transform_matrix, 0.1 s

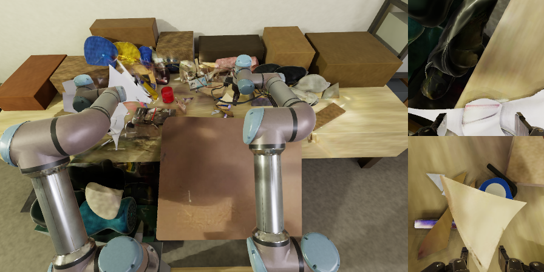R 853 -156 70, 15 1 -99, 94 -32 14, 42. L 678 602 52, -6 -1 -100, 89 46 -6, 88. Camera -108 36 922, 63 1 -78, -1 -100 -2
right matrix: 0.311 0.938 0.154 0.853 0.948 -0.317 0.011 -0.156 0.060 0.143 -0.988 0.070; gripper: 0.042
left matrix: -0.456 0.888 -0.060 0.678 0.890 0.456 -0.008 0.602 0.021 -0.057 -0.998 0.052; gripper: 0.088

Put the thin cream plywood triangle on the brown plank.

right matrix: 0.308 0.939 0.154 0.855 0.949 -0.314 0.011 -0.170 0.059 0.143 -0.988 0.080; gripper: 0.002
